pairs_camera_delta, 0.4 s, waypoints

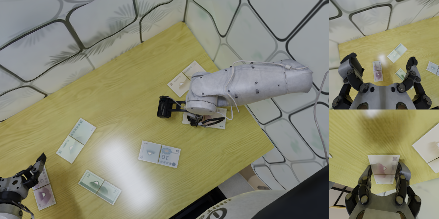R 103 16 923, 0 23 97, 15 -96 23, 68. L -382 135 690, -21 -61 76, 96 -26 6, 120. Camera 912, 0 -23 -97

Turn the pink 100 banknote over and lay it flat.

R: position x=-5 y=-13 z=-66 rotation rx=+0.7 ry=-5.6 rz=-1.2 grip=-6 | L: position x=+63 y=-13 z=+20 rotation rx=+0.1 ry=+1.2 rz=+5.7
